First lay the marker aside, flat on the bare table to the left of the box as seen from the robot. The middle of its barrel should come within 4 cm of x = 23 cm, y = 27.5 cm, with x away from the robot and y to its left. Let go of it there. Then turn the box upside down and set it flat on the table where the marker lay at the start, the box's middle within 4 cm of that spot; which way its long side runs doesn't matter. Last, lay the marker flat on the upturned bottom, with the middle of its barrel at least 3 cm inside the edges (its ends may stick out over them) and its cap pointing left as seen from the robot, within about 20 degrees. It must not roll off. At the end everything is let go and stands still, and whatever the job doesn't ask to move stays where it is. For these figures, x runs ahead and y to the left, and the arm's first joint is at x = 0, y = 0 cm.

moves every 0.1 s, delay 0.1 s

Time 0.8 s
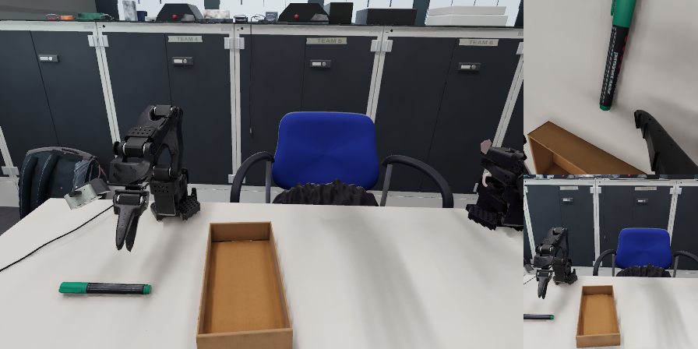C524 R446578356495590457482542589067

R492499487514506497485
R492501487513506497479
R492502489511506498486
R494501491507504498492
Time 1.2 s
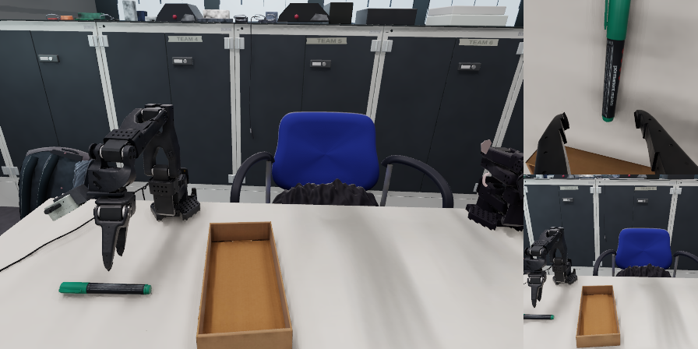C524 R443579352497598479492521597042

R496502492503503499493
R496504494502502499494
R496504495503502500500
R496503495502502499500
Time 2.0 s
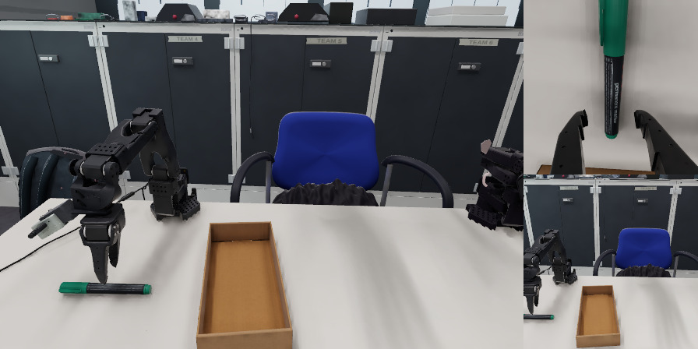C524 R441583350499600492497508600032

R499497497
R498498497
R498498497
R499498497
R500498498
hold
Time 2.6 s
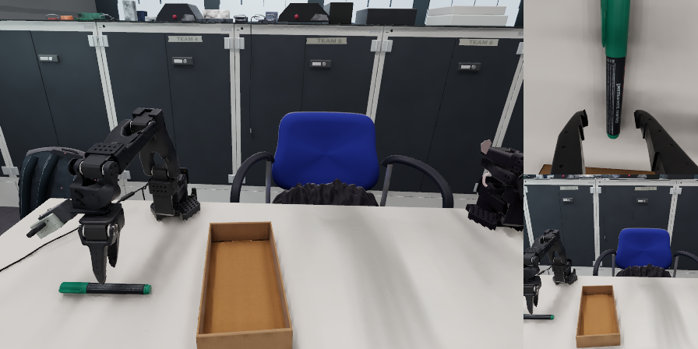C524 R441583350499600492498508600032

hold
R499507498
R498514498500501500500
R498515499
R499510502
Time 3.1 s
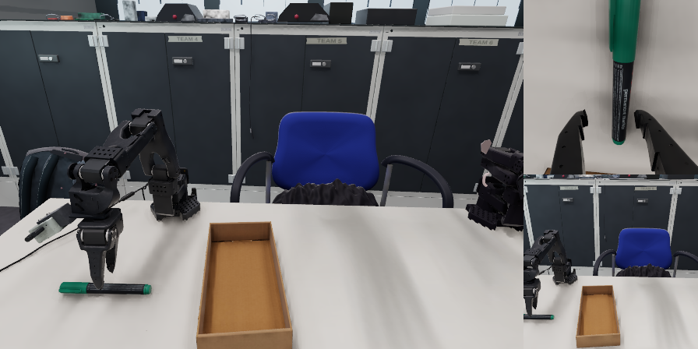C524 R440585348498599489498511599032

R500509501
R500509500
R500510502
R500509501
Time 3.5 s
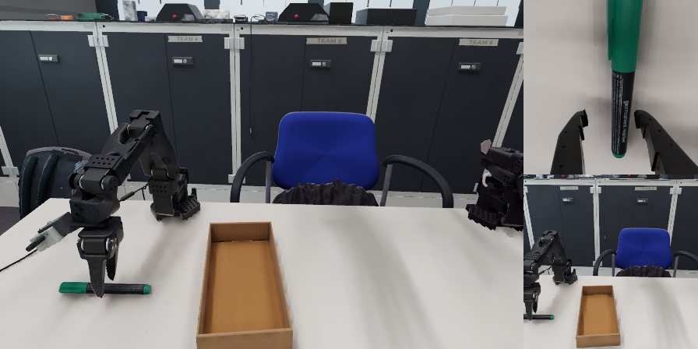C524 R440588348498599490499510599032

R500510501
R501510501
R500507502
R500503502501501500468
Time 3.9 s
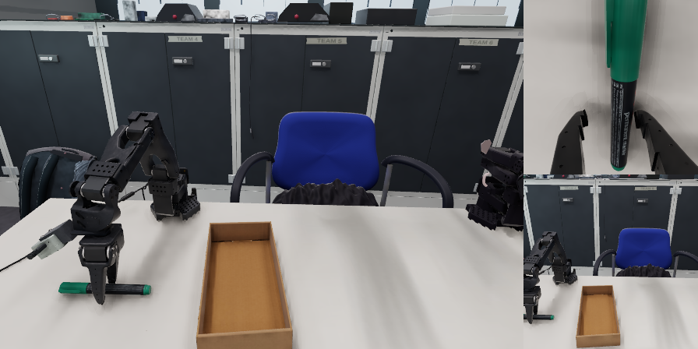C524 R440591347498599490499510599032

R501502502501501500468
R501502502501500500480
R500502502501500500484
R500502502501500500484
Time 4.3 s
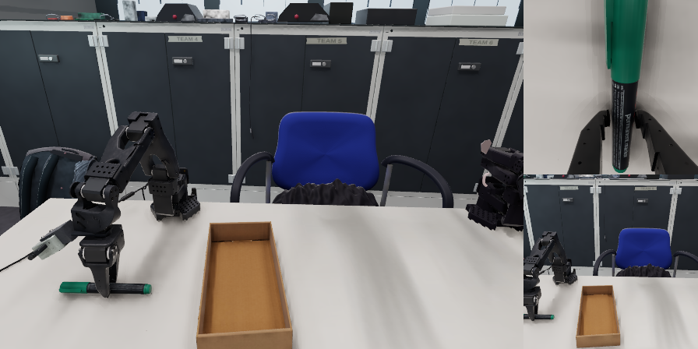C524 R440591348498599490500510599016

R501502501501500500484
R500501501
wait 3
R502491499500501500506
R504481498499502500500
R512466495497507499500
R519452489493510499500
R528457487491511498500
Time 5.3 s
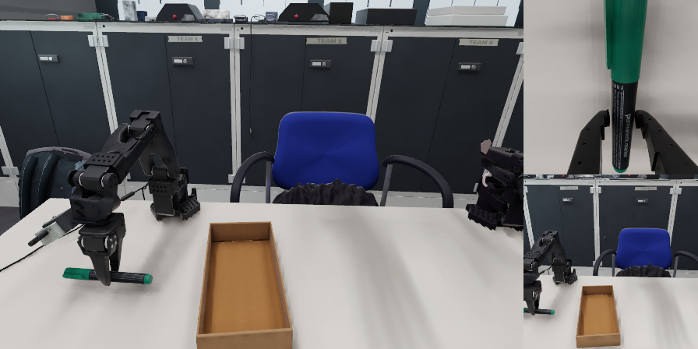C524 R441584348499600494511507599016

R532467488490514496500
R534476491491514495500
R534481492492513494500
R534486494493513493500
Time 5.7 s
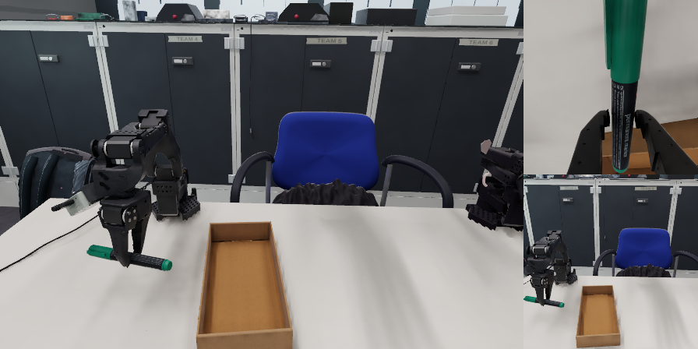C524 R453573344501599483535515592016

R534490494493513492500
R534493495495512492500
R533492496495512491500
R533493499495513491500
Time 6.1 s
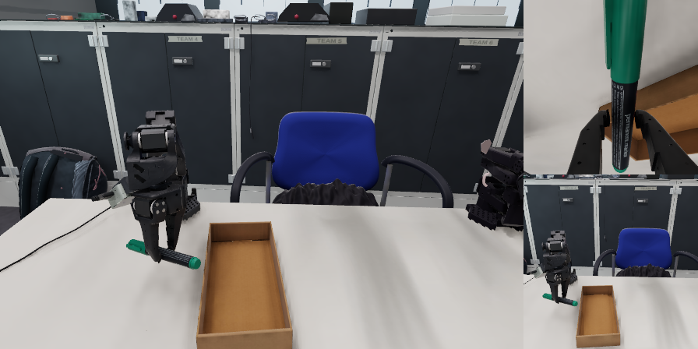C524 R465570343506597477557516581016

R533494500496513490500
R533494501496512489500
R532494503496512489500
R532495505497512488500
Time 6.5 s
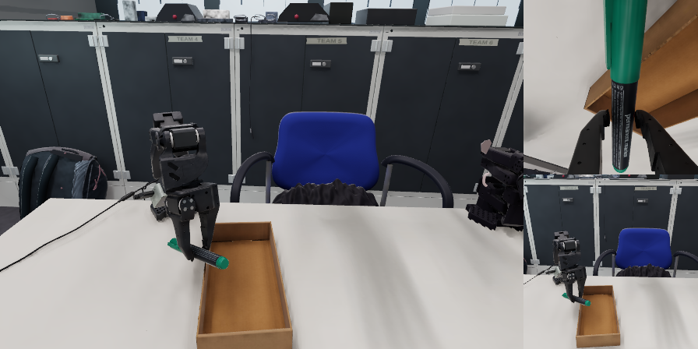C524 R477570343512595472576509565016

R533495505497511488500
R533496507499511488500
R532495508499511487500
R532496510499511486500
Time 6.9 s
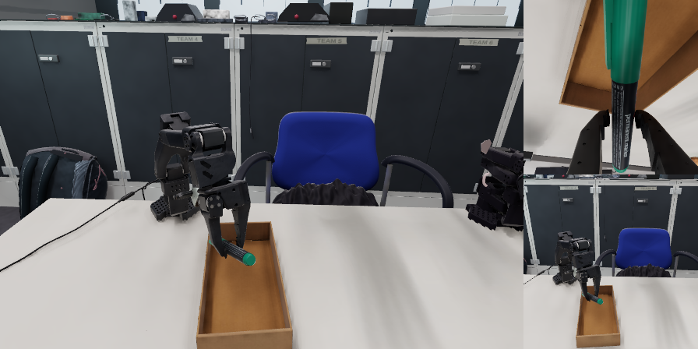C524 R489570345521592468588496547016

R532497511500510486500
R531498513502510487500
R531498513503510487500
R531500513504510487500
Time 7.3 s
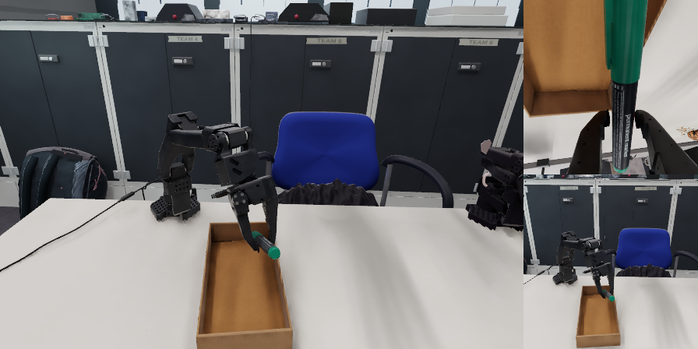C524 R500570349530589465594479528016

R531499513504510486500
R530501513504509487500
R530502513505509487500
R530509514507510488500
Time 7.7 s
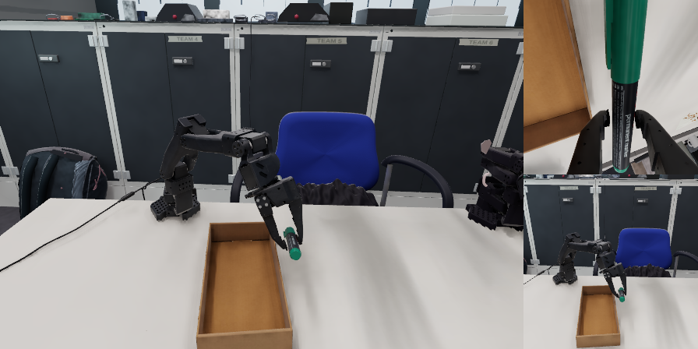C524 R511573354539586466592462508016

R529514514508510489500
R519507509504505494500
R511509506502500498500
R508514504502501499500
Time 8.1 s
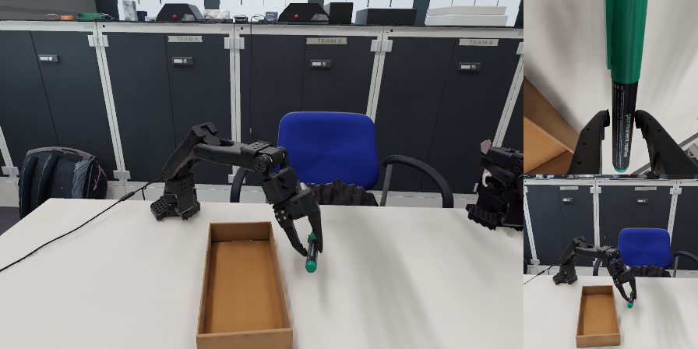C524 R519579357542585469588453492016

R508515505503501500500
R507512505503500500500
R507504503
R506502502500499499500
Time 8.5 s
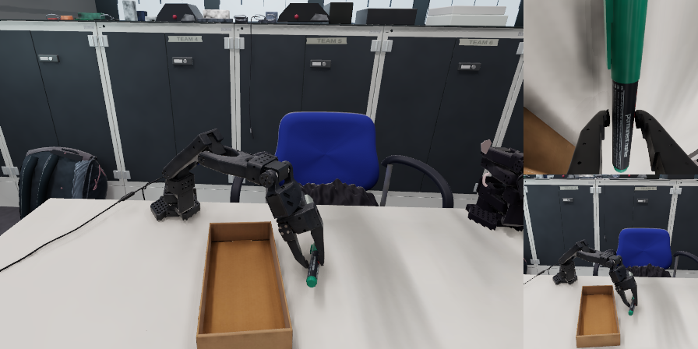C524 R520586358540587472589456488016

R505503503
R504504503500499500500
R505502503
R505504503501499500500
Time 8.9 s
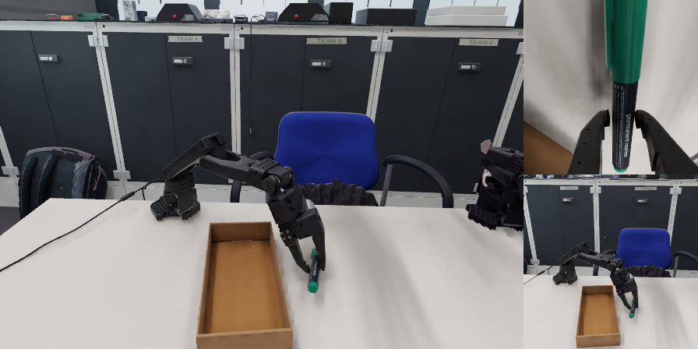C524 R521589358539588472589456487016

R504505503
R503505503
R503502504501499500514
R502502504501499501511
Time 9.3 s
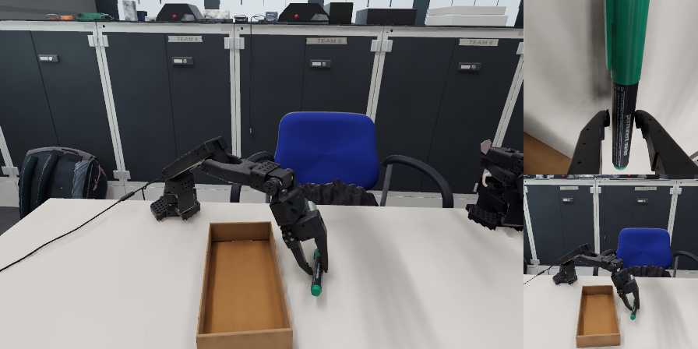C524 R522590358540587472589456487018

R503499503500499499507
R502498502
R503498503
R503499503
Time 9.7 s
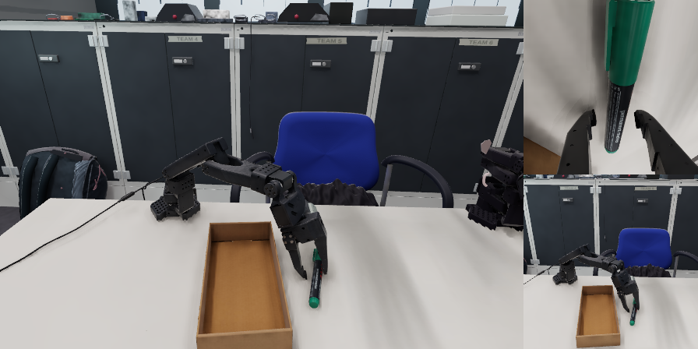C524 R522590358540588473589456486026

R503498502
R501499502
hold
hold
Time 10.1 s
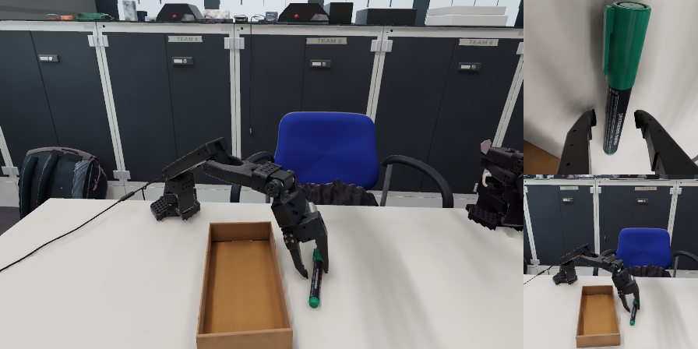C524 R522590359540588473589456487026

hold
R499491502
R497482504
R491468502499499500500
R487458499498499500500
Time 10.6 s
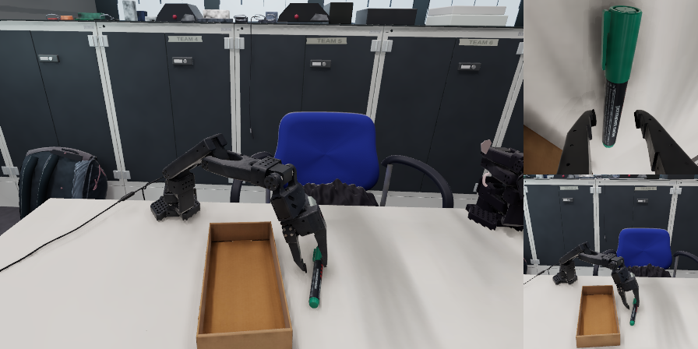C524 R521586360539588474589457487026

R474462492496498504500
R463469485495496507500
R458481483498498509500
R461492487500498510500
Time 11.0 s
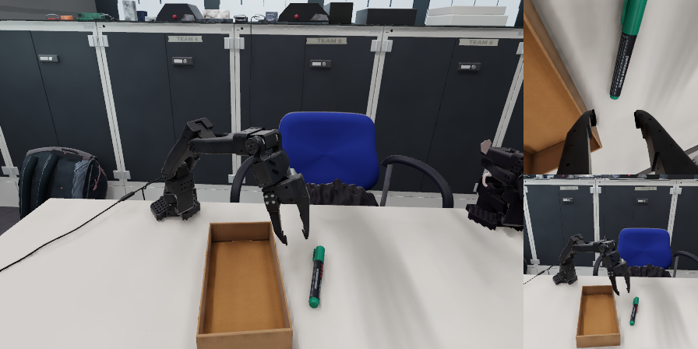C524 R511573359534590473593464494026

R463496489501497510500
R463497490502498510500
R462499491504499510500
R463500491504499509500
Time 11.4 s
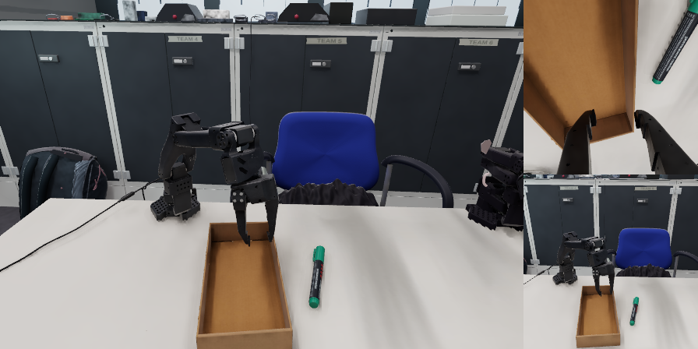C524 R496572355520595477598479499026

R467502492505499508500
R471504495506499507500
R477504496505499505500
R480503497504500504500
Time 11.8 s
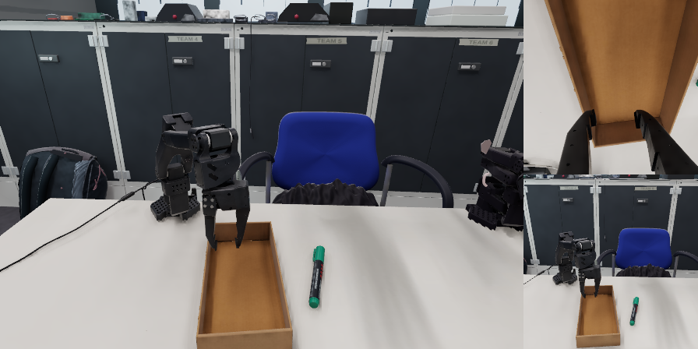C524 R485573353510598485599490501026

R484503497504500503500
R487504498504501503500
R490504499503501502500
R491504499502500502500
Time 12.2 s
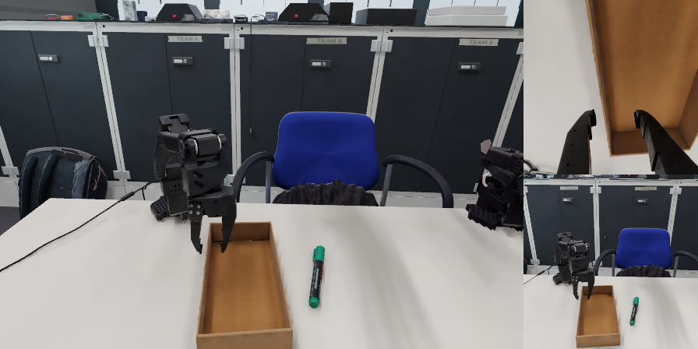C524 R479575353505599490600495501026

R491504499502500502500
R491505499503500502500
R491505499503500502500
R493503499
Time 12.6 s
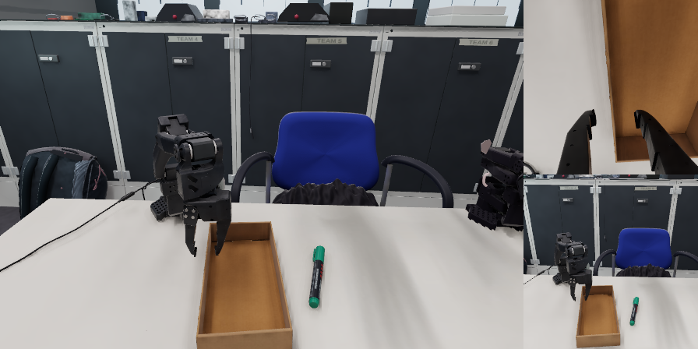C524 R477576353503600493600497502026

R495501500
R496501500
R497500499
R497499498
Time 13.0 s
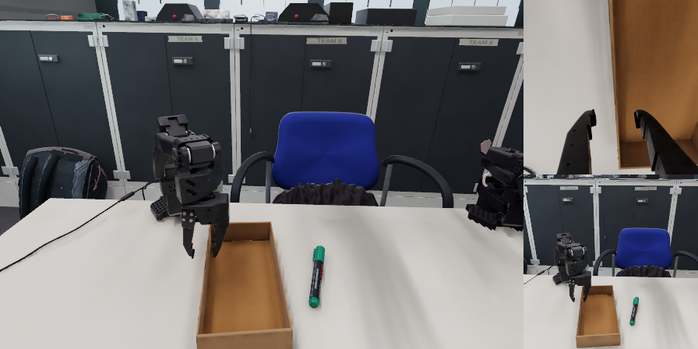C524 R476577353502600496600498502026

R497499498
R498500499
hold
hold
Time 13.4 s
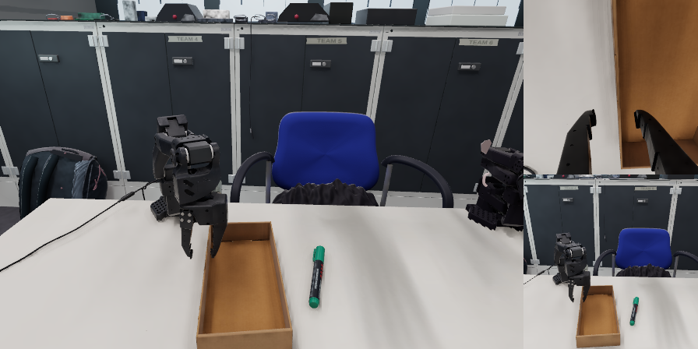C524 R476577353502600496600498502026

R499505497501499500500
R498511494502498501500
R498515495
R499513497
R499511498501500500500
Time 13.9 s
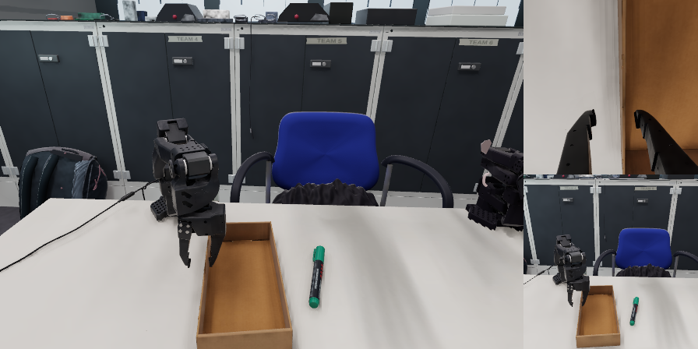C524 R475581352501600498600499504026

R499510499
R500507499
R500506500
R500508500
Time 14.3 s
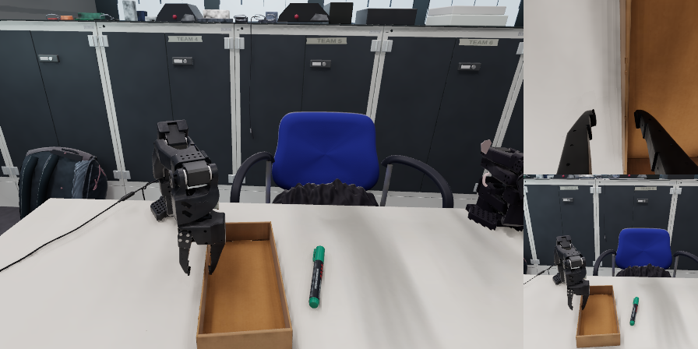C524 R475584351501600498600499504026

R500508500
R500508500
R500506500
R500503500501500500474
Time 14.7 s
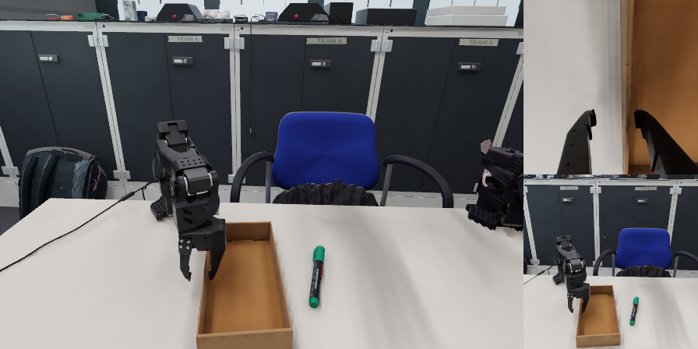C524 R475586351501600498600499504026

R500502501501500500474
R500501500500500500484
hold
hold
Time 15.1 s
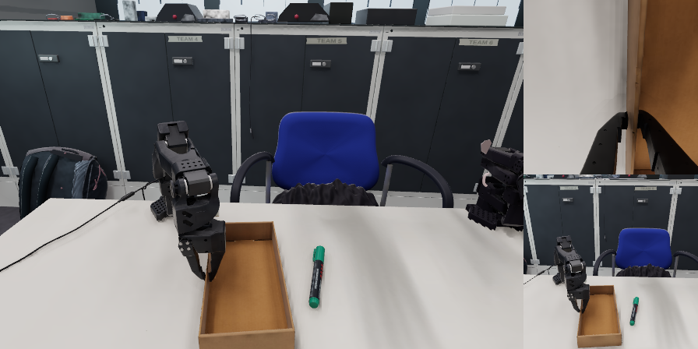C524 R475587351500600499600500504003

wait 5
R499490499499498499497
R498480498497497499497
R495474495493493497497
R493468489486490495497
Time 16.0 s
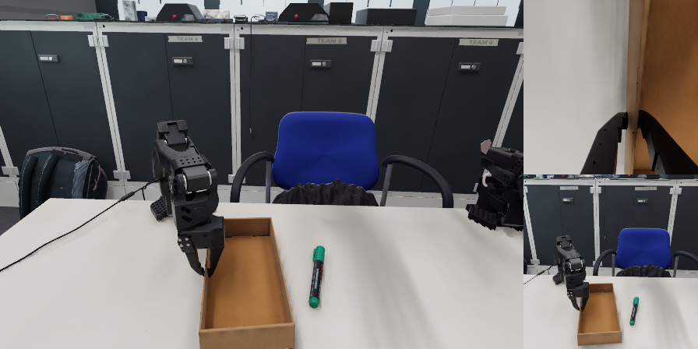C524 R474584351501600498600499509003

R491471490485490496497
R490476491486489498497
R490477491485489499497
R489477491484490499497
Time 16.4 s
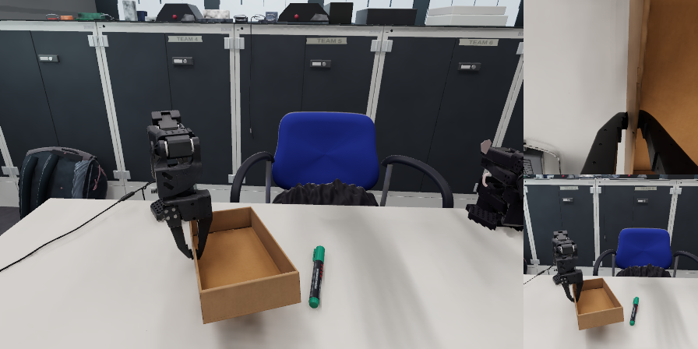C524 R471573347507598480596498527003

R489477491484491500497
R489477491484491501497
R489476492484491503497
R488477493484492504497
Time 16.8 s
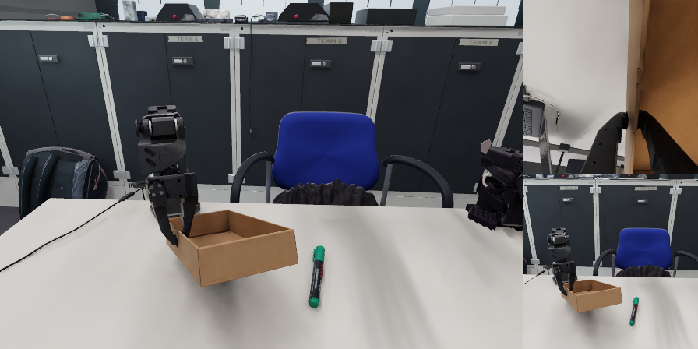C524 R467564343511591460591507541002

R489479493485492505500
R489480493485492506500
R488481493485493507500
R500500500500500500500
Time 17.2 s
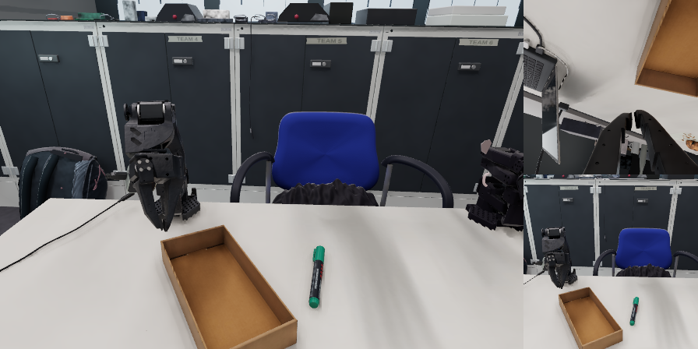C524 R462556340512580442583524550000

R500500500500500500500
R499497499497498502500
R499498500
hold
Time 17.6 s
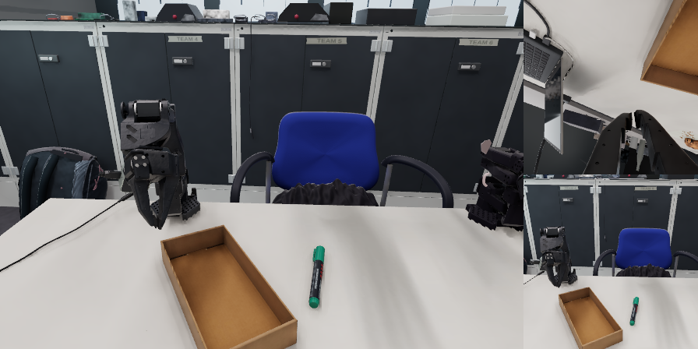C524 R462555339511579439582527550000

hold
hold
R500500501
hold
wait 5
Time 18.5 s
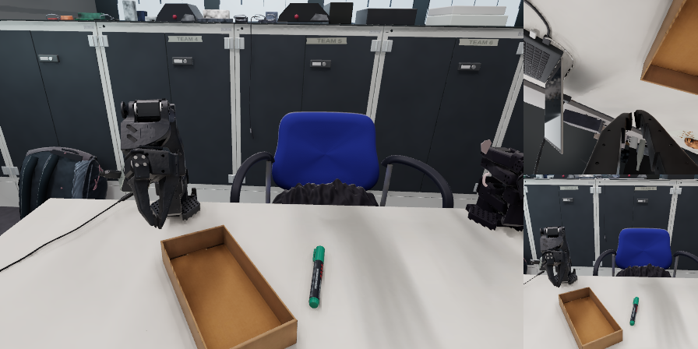C524 R462555339511579439582527550000

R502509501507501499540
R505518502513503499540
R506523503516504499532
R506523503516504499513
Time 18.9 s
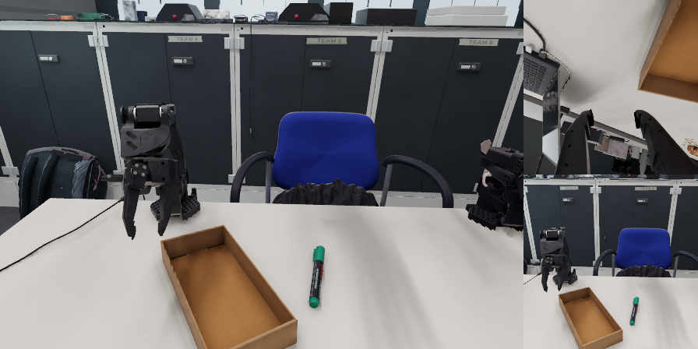C524 R462559340510584447584521549033

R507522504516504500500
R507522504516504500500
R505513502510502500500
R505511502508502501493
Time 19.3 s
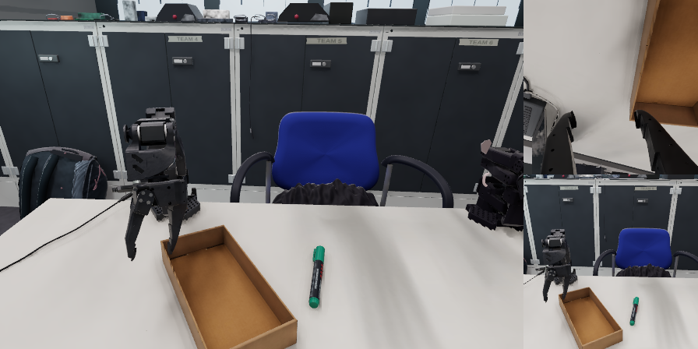C524 R463568341508594465588510547040

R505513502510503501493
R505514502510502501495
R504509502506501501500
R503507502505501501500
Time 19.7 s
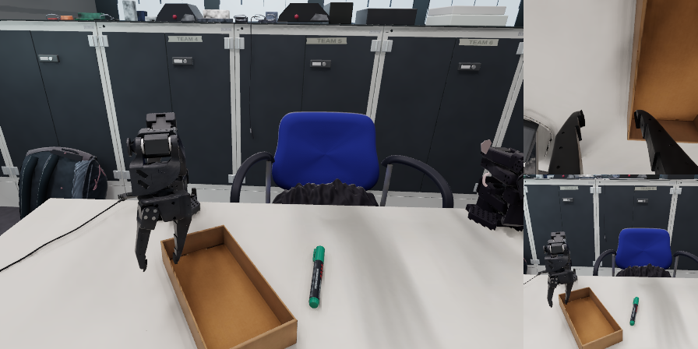C524 R465572342506597476589506545034

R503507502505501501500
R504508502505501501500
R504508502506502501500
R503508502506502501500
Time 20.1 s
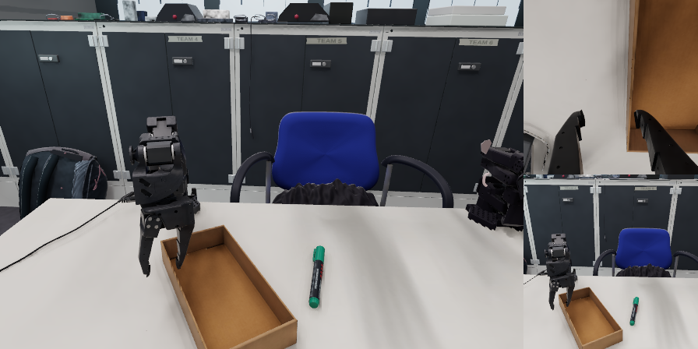C524 R465575342504598483590503543034

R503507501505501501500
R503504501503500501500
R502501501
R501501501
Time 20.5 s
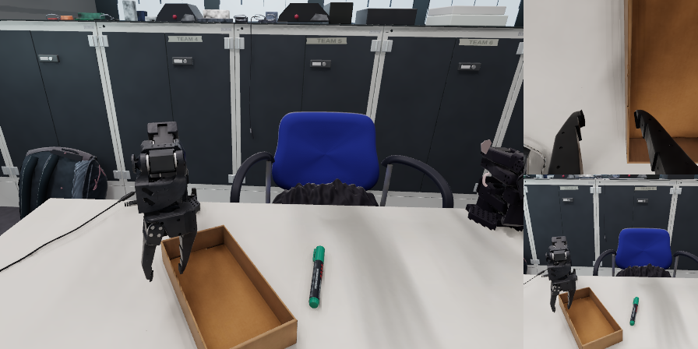C524 R466577342503599487591502541034

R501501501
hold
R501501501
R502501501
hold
